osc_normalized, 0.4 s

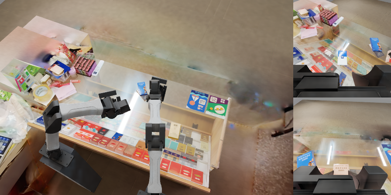R 597 -65 17, 74 9 -67, 13 -99 0, 45. L 334 116 104, 52 46 -72, 65 -76 -2, 73. Camera -100 -317 1223, 47 22 -86, 42 -91 0

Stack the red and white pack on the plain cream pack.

[-0.009, -0.064, 0.409, 0.052, -0.142, 0.013, -0.03, 0.000, 0.000, 0.000, 0.000, 0.000, 0.000, -0.95]
